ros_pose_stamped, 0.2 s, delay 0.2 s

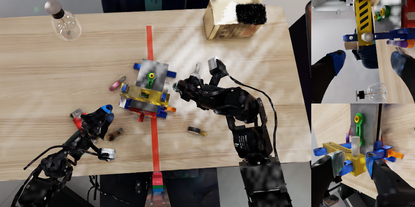R 326 -78 162, 42 58 -69, -20 -69 -70, 28. L 274 118 137, 72 -67 -17, -12 12 -98, 65. Camera 154 1 750, 22 -2 -98, -5 -100 1
right_pose: {position: {x: 0.3259, y: -0.0781, z: 0.1621}, orientation: {x: -0.903, y: 0.177, z: -0.164, w: 0.354}}
right_gripper: {position: 0.0283}
left_pose: {position: {x: 0.2744, y: 0.1175, z: 0.1373}, orientation: {x: -0.306, y: 0.703, z: -0.587, w: 0.260}}
left_gripper: {position: 0.0648}

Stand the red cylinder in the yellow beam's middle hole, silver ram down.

right_pose: {position: {x: 0.3252, y: -0.0775, z: 0.1619}, orientation: {x: -0.902, y: 0.179, z: -0.164, w: 0.357}}
right_gripper: {position: 0.0282}
left_pose: {position: {x: 0.2686, y: 0.1672, z: 0.1410}, orientation: {x: -0.279, y: 0.783, z: -0.522, w: 0.193}}
left_gripper: {position: 0.0660}
